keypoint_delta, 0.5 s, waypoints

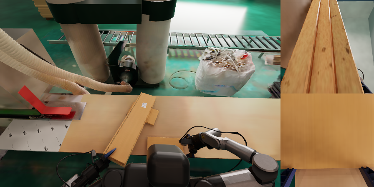R 333 1030 308, -36 93 2, 5 0 100, 102. L -184 925 254, 69 13 72, 6 -99 12, 55. Camera 1046, -1 76 65, 100 1 0

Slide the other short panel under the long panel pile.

R468500501497498496497498505 L499509497496539496500459506
